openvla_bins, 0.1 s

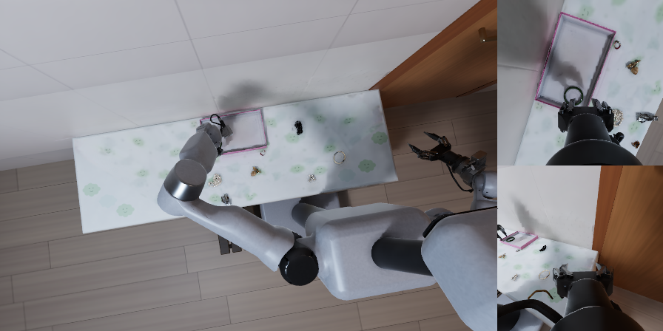R 710 -113 1067, -45 -60 66, 84 -54 8, 88. L -153 -85 1237, -1 8 100, 49 87 -7, 52. Camera 1284, 0 -8 -100

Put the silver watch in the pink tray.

128 128 128 128 128 128 255 128 130 125 128 128 132 155
